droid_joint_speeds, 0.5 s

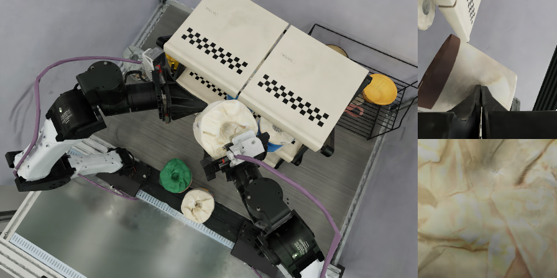R joints 62 71 99 -45 11 2, 186 -15 440, 60 75 -28, 79 -62 1, 91. L joints -33 67 98 -44 17 -100, 222 66 508, 63 -75 -20, 31 1 95, 0. Camera 70 -35 988, 19 10 -98, 47 -88 0

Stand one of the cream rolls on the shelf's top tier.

[-0.43, 0.58, 0.88, -0.17, -0.09, -0.03, 0.13, 0.22, 0.66, 0.65, 0.39, 0.23, -0.05, 1.00]
